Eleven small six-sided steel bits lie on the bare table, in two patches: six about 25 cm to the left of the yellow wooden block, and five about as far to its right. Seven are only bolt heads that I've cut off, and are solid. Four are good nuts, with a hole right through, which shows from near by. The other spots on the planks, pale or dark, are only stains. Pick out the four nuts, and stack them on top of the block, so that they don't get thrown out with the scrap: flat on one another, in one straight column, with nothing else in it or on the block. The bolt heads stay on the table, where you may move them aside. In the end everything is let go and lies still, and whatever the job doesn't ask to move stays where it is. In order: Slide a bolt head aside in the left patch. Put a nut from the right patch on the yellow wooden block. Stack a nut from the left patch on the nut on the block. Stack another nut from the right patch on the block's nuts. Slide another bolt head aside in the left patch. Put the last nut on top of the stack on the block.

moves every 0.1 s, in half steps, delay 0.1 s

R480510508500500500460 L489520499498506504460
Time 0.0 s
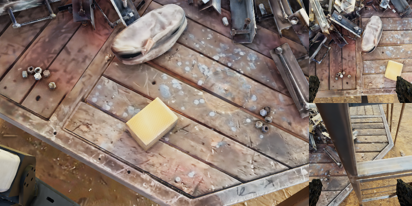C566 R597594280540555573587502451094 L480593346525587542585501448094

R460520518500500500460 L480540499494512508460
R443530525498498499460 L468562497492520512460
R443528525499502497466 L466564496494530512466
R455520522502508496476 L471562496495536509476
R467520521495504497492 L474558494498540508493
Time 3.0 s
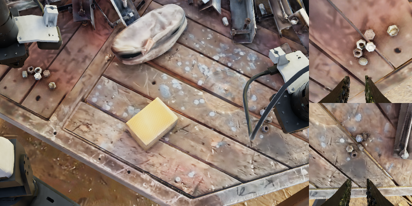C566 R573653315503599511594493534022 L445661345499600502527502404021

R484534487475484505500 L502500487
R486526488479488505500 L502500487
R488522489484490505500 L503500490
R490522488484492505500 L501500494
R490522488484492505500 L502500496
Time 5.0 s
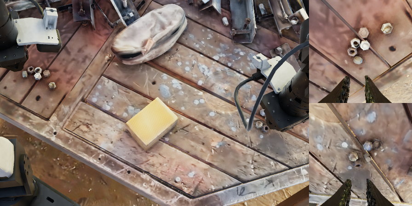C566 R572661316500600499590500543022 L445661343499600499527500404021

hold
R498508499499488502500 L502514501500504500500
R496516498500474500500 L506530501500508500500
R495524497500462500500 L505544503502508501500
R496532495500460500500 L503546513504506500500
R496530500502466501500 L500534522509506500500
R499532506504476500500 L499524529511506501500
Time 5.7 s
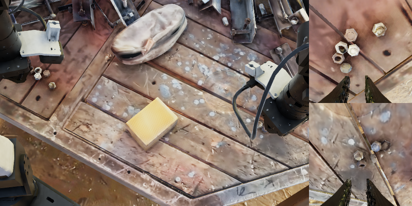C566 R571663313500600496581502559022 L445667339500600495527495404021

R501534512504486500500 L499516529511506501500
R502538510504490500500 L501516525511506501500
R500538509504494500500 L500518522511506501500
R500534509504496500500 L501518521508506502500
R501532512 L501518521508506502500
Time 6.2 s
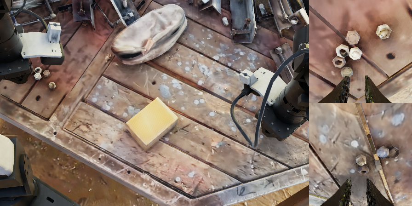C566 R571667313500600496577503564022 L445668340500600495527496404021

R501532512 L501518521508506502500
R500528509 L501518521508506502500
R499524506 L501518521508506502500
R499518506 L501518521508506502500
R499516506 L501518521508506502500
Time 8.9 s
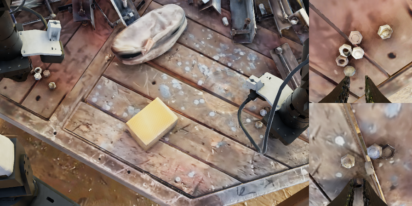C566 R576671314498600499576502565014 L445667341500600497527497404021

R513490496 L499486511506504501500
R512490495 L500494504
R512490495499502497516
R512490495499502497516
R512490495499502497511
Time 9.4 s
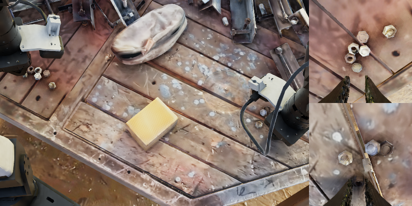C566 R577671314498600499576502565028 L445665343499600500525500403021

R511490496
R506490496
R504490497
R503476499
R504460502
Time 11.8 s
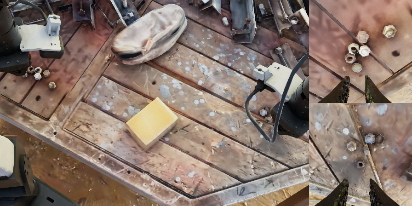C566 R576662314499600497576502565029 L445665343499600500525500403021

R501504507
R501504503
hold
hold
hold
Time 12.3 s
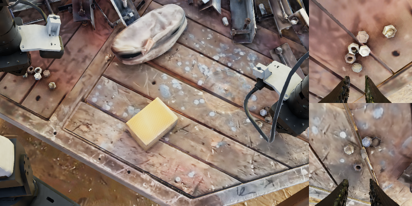C566 R576662315500600499576501565029 L445665343499600500525500403021

hold
R499508497498486499500 L500506500500496500500
R497512496498472499500 L500510500500492500500
R497518496498458499500 L500516500500488500500
R499520497500450500500 L500520500500484500500
R500522500500450500500 L501524498498486499500
R502522501500450500500 L502526496498486499500
R501524503500462500500 L500528496496490500500
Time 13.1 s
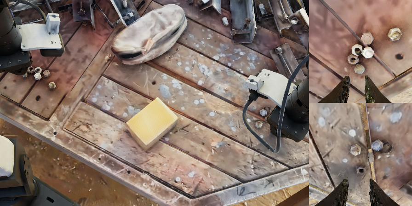C566 R575665314500600499559501580029 L445666344499600502530502405021

R501528503500474500500 L501528494494492499500
R500530500498484499500 L501528494494494499500
R500522500498490499500 L501524494496496500500
R501520503498492499500 L502524492
R501520503500494500500 L502524492
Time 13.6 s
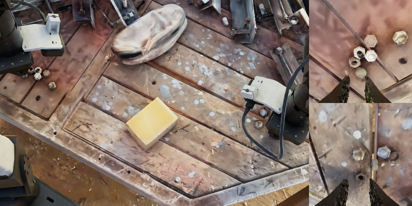C566 R576668314500600499552501585029 L445667344499600502532502405021

R500524500499494502500 L500524491494498499500
R499522497497494501500 L500524491494498499500
R500516500497494501500 L500522491494498499500
R500512500497494501500 L500522491494498499500
R500508500499494502500 L500520491494498499500
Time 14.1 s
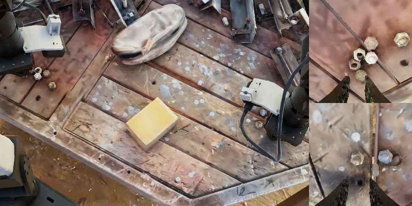C566 R576671314500600499552501585029 L445668344499600502532502405021

R500506500 L500520491494498499500
R500506500 L500516491
R499506497 L500508496
R499506497
hold
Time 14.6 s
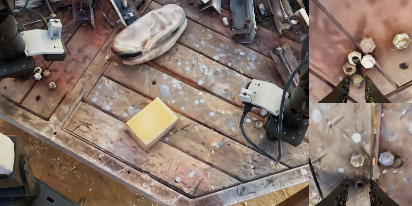C566 R576671314500600499550501587029 L446670343499600500533500405021

hold
hold
R498500499499502502479 L498500499500498500487
R498500499500502500479 L498500499500500500487
R498500499500500500490 L501500498500500500494
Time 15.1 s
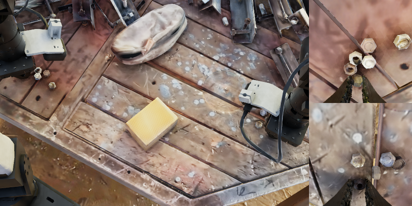C566 R576672314500600499550501587012 L446670343499600500533500406014

L501500498500500500495
L500500500500500500495
L498500499500500500504
R498484499
R499470497
R500444500 L490498506
R498420499 L478494511
R477404502500510500500 L471492517
R454396501503516499500 L465490520
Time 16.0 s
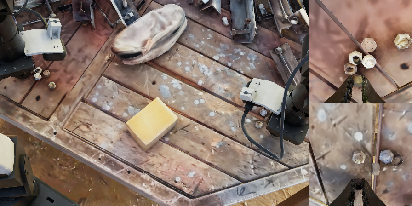C566 R575667314500600497551503586012 L444671344500600500535500406014

R447404498503518499500 L469490520
R431412499503524499500 L478490516
R427422499503528499500 L486490513501506503500
R420428498503532499500 L490490511501506503500
R415432499504532500500 L490490511
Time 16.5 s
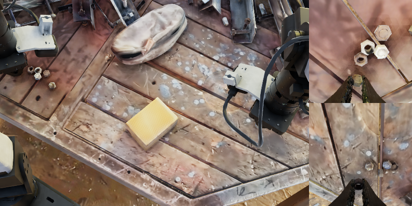C566 R560660315500600495559504581012 L442671345500600499535499406014

R414434501505534498500 L490490511
R415436504507536499500 L490490511
R415440504507536499500 L493490510499504502515
R413444503507538499500 L496492503500502500515
R415450504507538499500 L499496497498502499510
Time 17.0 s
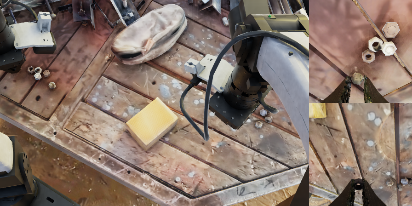C566 R544657315500600496569503572012 L440669347499600501533502406028

R413458503506538501500 L502490492
R413466503504538500500 L504478493
R416474502503536499500 L502470496
R416488502500536500500 L502454501
R419502501498536499500 L502442501
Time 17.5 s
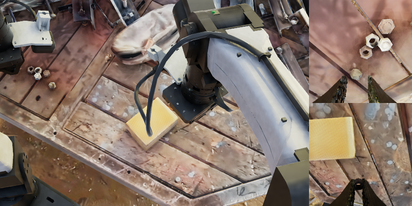C566 R525654317500600500580500560012 L440667346499600498532498405028

R426508500498534499500 L502436501
R450500501500528500500 L503450499
R467498503502522501500 L521464495503488499493
R478498509504518502500 L533474492500480500493
R478504511504516502500 L540474496503474499495
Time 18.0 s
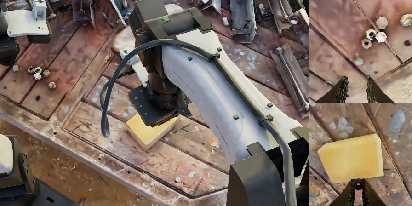C566 R516658315501600497588501548012 L442661346499600497536498407021

R478506513504512502500 L538472499504474500500
R479502514505508503500 L528482503506476501500
R481494515507506504500 L518490505507480499500
R485488517507504504500 L515498505507482499500
R487488516507504504500 L513504505507484499500
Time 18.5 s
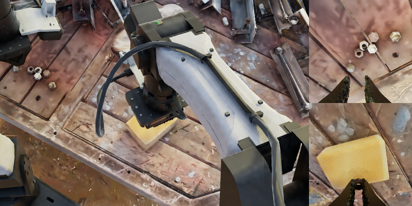C566 R514660315502600496589501546012 L445660345499600497544497410021

R488488514507504504500 L516510504507486499500
R488488514507504504500 L518514505507488499500
R488488514505502503500 L515514505507490499500
R489488512 L512510508507492499500
R493492510 L510508507507494499500
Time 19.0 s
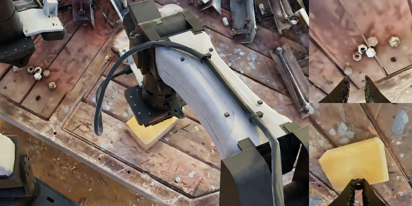C566 R513658317500600498590500545012 L446661345499600497547498412021

L508508506507494499500
R502504496 L509508505505494498500
R502504496 L509508505505494498500
R502502496 L509504505504496500500
R502502496 L506500505
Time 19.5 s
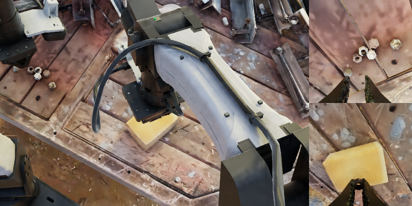C566 R513658317500600499590501544012 L447662345499600498549498413021

L504498505
hold
hold
hold
hold
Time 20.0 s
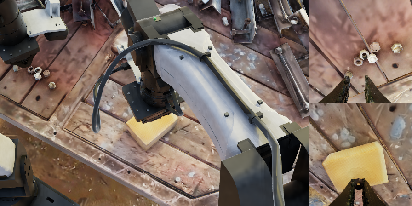C566 R513658317500600499590501544012 L448662346499600499550500413021

hold
hold
hold
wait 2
R500510496 L499514497
R497520492 L499526497500498500500
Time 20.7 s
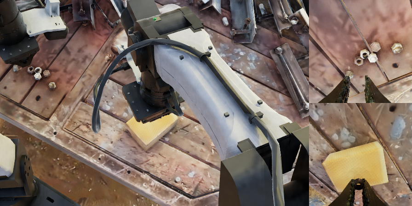C566 R513658317500600498590501544012 L448662345499600499550500413021

R497520492 L499528497
R496520495 L498528504
R495514504 L498526508
R497512505 L498528508
R497512505 L499530506
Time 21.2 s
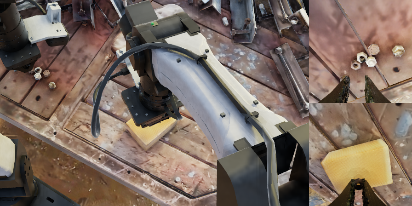C566 R513660316501600497589501545012 L448665345499600501550501413021

R498512504 L498528504
R498512504 L498530504
R498514504 L499530502
R498514504 L497532501
R498512504 L498526499
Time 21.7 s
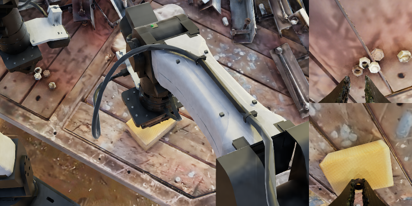C566 R513662316501600497589501545012 L448669346499600501550502413021

R498510504 L498520499
R496508503 L497516501
R498508504 L498516499
R498508504 L498516499
R497506501 L498516499
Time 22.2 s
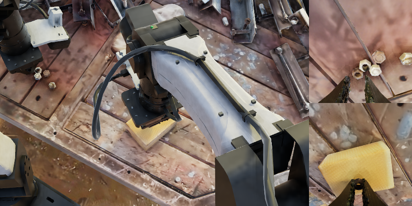C566 R513662316501600498589501545012 L448669346499600501550502413021

R497504501 L498514499
L498506499
hold
hold
hold
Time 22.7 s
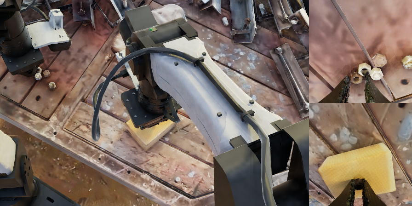C566 R512663316500600498590500544012 L448671346499600500550500413021

hold
R500500500500500500518 L500500500500500500487
R500498500500500500518 L500500500500500500487
R500498500500500500511 L500500500500500500494
hold
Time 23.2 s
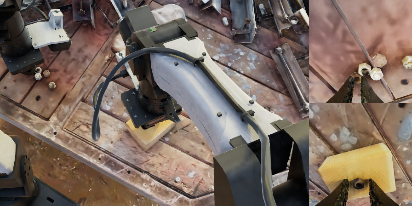C566 R512663316500600498590500544028 L448671346499600500550500413012

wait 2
R500484500 L500486500500500500504
R500468500 L500470500
R500444500 L500446500
R500420500 L500422500
R531424500500508500500 L519408494503494499500
R565440495498516499500 L539408480501490498500
R586452490496522498500 L554420465496486498500
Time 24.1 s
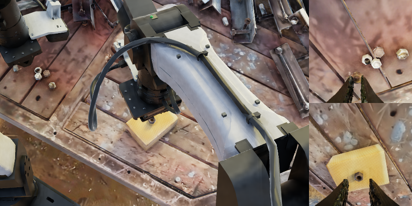C566 R515657318500600498591501542028 L451661346499600502552502415012

R602454494501526498500 L567436456494484499500
R603458492501526498500 L571446453496480498500
R598462492501526498500 L575450453498478499500
R575466493503518499500 L555458463498478499500
R577470494503518499493 L556466461498476499500
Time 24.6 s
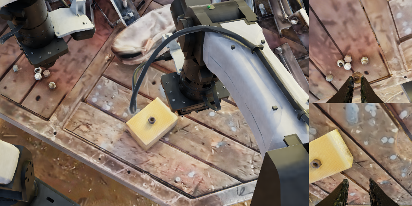C566 R531656319500600497596501526028 L464654340498600501556501417012

R581472494503520499493 L561470459498476499500
R590472499504522500495 L574468457501476498500
R577472499505518498500 L558470462501480498500
R577474499507518499500 L555474463498476499500
R578476501507518499500 L559476463498476499500
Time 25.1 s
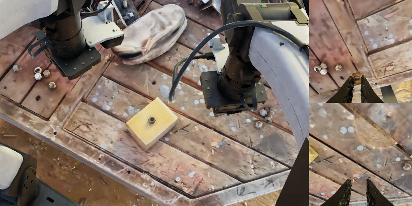C566 R548657319500600494599501510022 L478652333498600499565501424012

R587480506510520498500 L573476458501476498500
R574478509510516498500 L560476470501480498500
R576488509510516498500 L559478472501476498500
R575498511508516497500 L565482473501474498500
R584508511508518497500 L578488466499474497500
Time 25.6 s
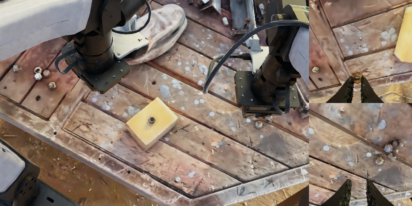C566 R560657319499600496600501497022 L490651327498600500571502430012

R569510510505514498500 L561490473498478499500
R553520507504510497500 L559494476501476498500
R531528505 L559496481502478496500
R522528505501502498500 L564498481502480496500
R522526505 L561498486503482495500
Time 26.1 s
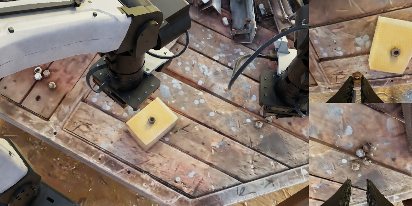C566 R569661320499600498599501488022 L501654319495600498578503437012

R522522505 L556496495504484493500
R521514504 L543492499505488491500
R517508502 L537494503505492491500
R515506501 L534496504504494493500
R513504500 L533500501504496493500
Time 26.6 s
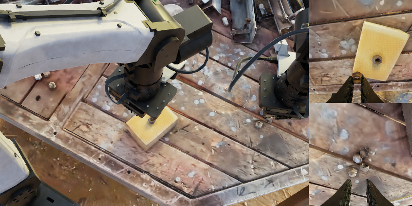C566 R571663321499600498599501487022 L505655318495600499581503442012

R513504500 L533502501504496493500
R512504499 L533500501504496493500
R507504499 L530502502504496493500
R503502499 L527504500503498495500
L523500503503498495500
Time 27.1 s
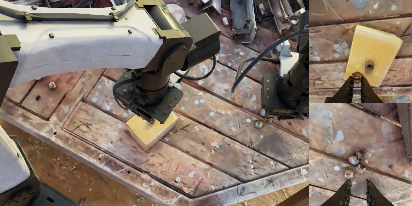C566 R572663321499600499599501488022 L508657317496600499583503444012

L519496503
L516494504
L514494503
L514494503
L514494503
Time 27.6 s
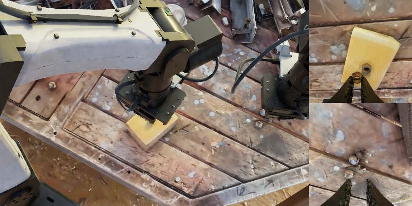C566 R572663321499600499599501488022 L509658317496600500583503445012

L512494504
L512492504
L509494505
L505496503
hold
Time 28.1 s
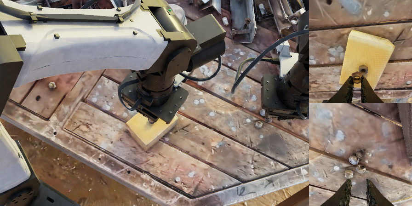C566 R572663321499600498599501488022 L511657317498600501583502444012

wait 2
R504510497500508500500 L504504493
R505520494500514500500 L505510487
R505520496500514500500 L505510487
R506520501503512499500 L501512489
R506518505503510499500 L495514493
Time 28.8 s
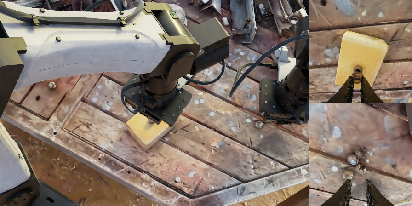C566 R572667320499600498599501485022 L513657316499600501583501444012

R506520505503508499500 L493514492
R506520505502508501500 L491516491
R505520503502506501500 L489518490
R505520503500506500500 L487520491
R505518503 L485520490
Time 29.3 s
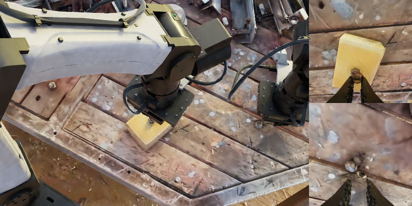C566 R572670320499600498599501484022 L514658316500600502583501444012

R505514503 L483520489495500504500
R504510502 L483518489495500504500
R504510500 L485516490495500504500
R504510500 L483516489495500504500
R504510500 L483516489495500504500
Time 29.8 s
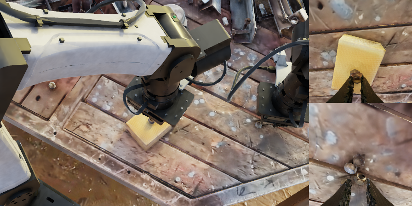C566 R572670320499600498599501484022 L513658316500600502583501444012

R504510500 L487512491
R503510499 L493506496
R503508499
R503508499
R503508499
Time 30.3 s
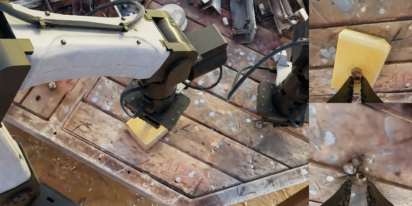C566 R572670320499600498598501482022 L512660315499600500583501444012

R503508499
R502508501
R502508501
R502508501
R502508501
R502508501
R502508501
R502506501 L500500500500500500518
R503504504 L500500500500500500518
R502504505 L500484500500500500511
